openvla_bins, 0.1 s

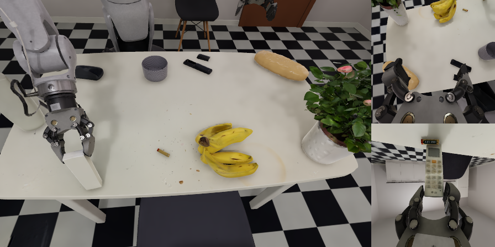R -256 78 447, 24 97 6, 94 -24 23, 50. L 254 -394 704, -12 99 -2, -99 -12 1, 121. Camera 541, 6 -60 -80

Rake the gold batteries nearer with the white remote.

126 123 131 128 131 133 17 128 128 128 128 128 128 255
